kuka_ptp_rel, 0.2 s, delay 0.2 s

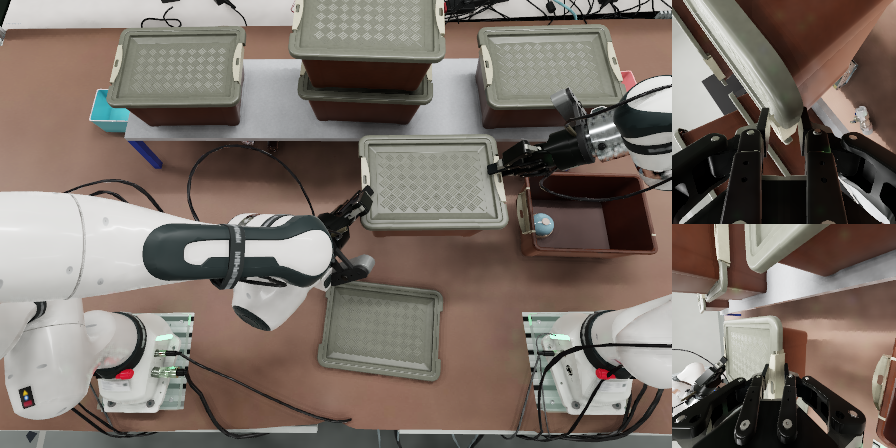R joints 23 -30 -9 -161 57 130 -24, 334 -288 266, 2 73 -69, 0 -69 -73, 27. L joints -71 -2 2 -142 121 142 -24, 282 -7 272, 76 -52 -39, -1 59 -81, 26. Camera -43 32 1036, 32 2 -95, 0 -100 -3

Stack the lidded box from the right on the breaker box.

R: PTP_REL {A1 -2.26, A2 -2.07, A3 -2.02, A4 2.85, A5 -4.23, A6 -5.52, A7 2.16}
R: GRIP(0.0)
L: PTP_REL {A1 -0.12, A2 0.23, A3 -0.52, A4 3.86, A5 -5.50, A6 0.65, A7 6.16}
L: GRIP(0.0)
